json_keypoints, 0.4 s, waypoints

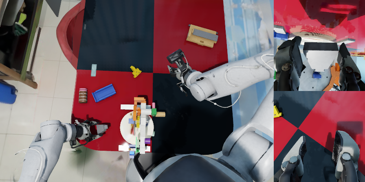R 394 -382 153, 75 -13 -65, -12 -99 5, 43. L 389 121 62, -34 -52 -78, 90 -43 -11, 55. Camera 253 -33 994, 17 -14 -97, -64 -77 0
{"right": {"points": [304.1, -367.4, 230.8, 398.0, -351.1, 151.3, 390.4, -413.8, 154.6]}, "left": {"points": [429.8, 183.2, 155.4, 422.1, 104.7, 57.5, 355.1, 136.4, 65.8]}}

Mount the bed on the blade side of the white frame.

{"right": {"points": [324.5, -394.6, 220.5, 423.0, -394.6, 144.0, 401.9, -459.2, 147.1]}, "left": {"points": [415.9, 175.6, 146.5, 378.1, 99.1, 60.5, 350.1, 117.6, 63.0]}}
